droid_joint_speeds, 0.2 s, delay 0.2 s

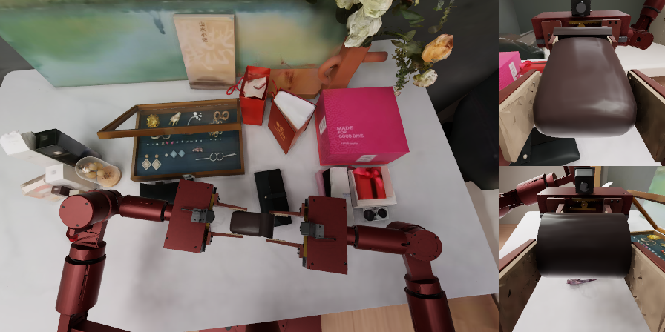R joints 112 -89 -100 -81 83 75 -74, 351 -4 199, 12 98 -13, 99 -12 -1, 49. L joints 60 96 -80 -77 -84 88 72, 361 71 192, -13 -99 -8, -99 13 -1, 49. Camera 322 46 683, 33 0 -95, 0 -100 0

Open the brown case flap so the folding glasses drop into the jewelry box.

[0.73, -0.11, -0.26, -0.30, -0.70, 0.73, 1.12, 0.36, 0.00, 0.00, 0.00, 0.00, 0.00, 0.00, 0.00, 0.52]
